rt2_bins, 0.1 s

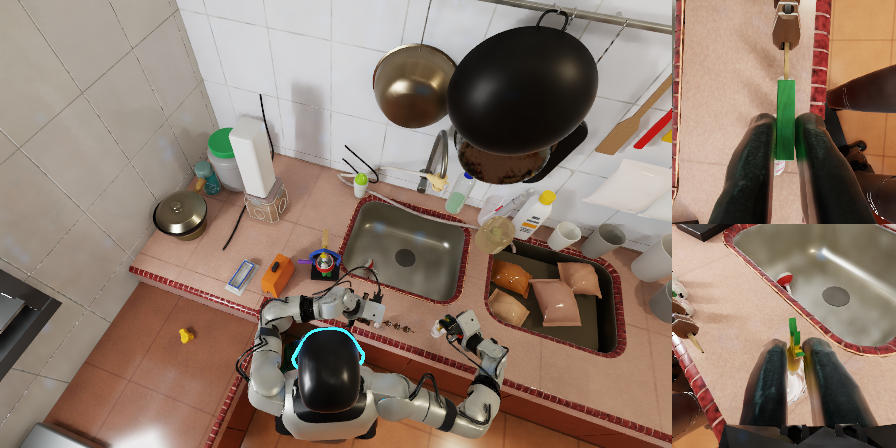R 214 -346 99, 73 45 -51, 52 -85 0, 9. L 233 -118 81, 0 -50 -87, -94 31 -17, 10. Camera -105 -2 1131, 54 -2 -84, -1 -100 2

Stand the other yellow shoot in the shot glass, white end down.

0 128 128 128 128 128 128 237 128 128 128 128 128 128 255
